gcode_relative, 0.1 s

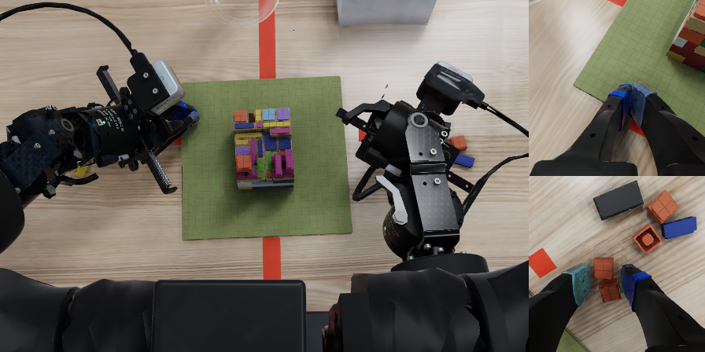R 256 -163 15, 24 -18 -95, -57 -82 1, 23. L 315 85 13, 38 -70 -61, -88 -48 0, 0. Camera -15 -2 849, 29 1 -96, -3 -100 -1

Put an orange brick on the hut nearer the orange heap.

T1 G91 G1 X0.0 Y-0.2 Z-0.3 A-0.2 B0.5 C0.0 S6.3
